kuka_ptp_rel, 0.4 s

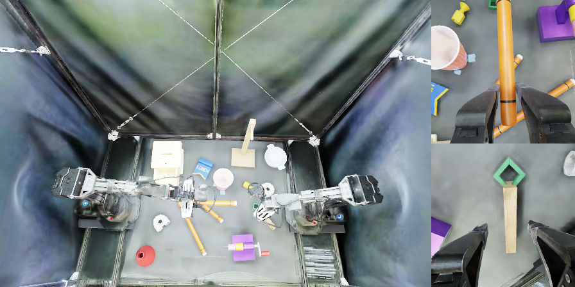R joints 2 -18 51 0 55 55, -13 -249 73, 0 2 -100, 61 -79 -2, 46. L joints -1 -11 24 1 37 -3, 0 47 207, 0 -62 -79, -100 -1 0, 20. Camera -228 11 1225, 45 -1 -89, 2 -100 3

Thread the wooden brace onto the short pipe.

R: PTP_REL {A1 0.05, A2 0.06, A3 0.03, A4 0.02, A5 -0.09, A6 0.02}
R: GRIP(46.5)
L: PTP_REL {A1 0.05, A2 0.15, A3 -0.16, A4 -0.05, A5 0.02, A6 0.07}
L: GRIP(0.0)
